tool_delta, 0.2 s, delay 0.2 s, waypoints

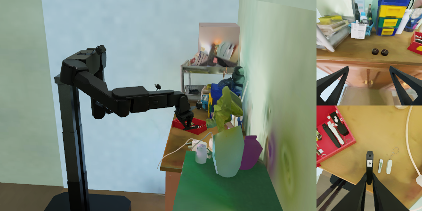R 152 679 1536, 25 96 9, 36 -1 -93, 13. L 51 720 2008, 93 35 -8, -8 -2 -100, 99. Camera 761, 0 34 94, 100 0 0

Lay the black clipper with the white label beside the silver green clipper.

R479508533499499506487 L500500500
